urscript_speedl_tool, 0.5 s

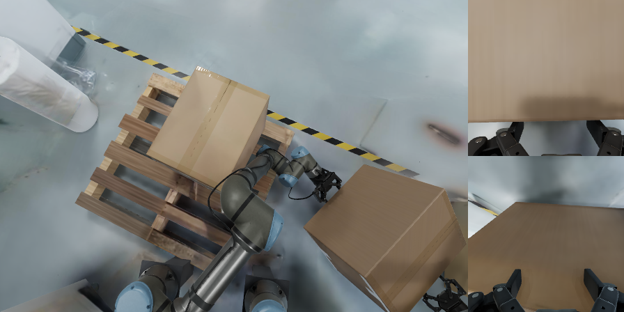R 746 1195 -267, -47 45 76, -79 17 -59, 88. L 426 1277 74, 62 42 -66, -73 1 -68, 87. Camera 1326, -5 97 22, 100 6 0

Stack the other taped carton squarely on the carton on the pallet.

speedl(in_tool([0.003, 0.002, 0.011, -0.02, 0.01, 0.01]), a=5) # right
rq_move(0) # right
speedl(in_tool([0.000, 0.000, 0.000, 0.00, 0.00, 0.00]), a=5) # left
rq_move(0) # left
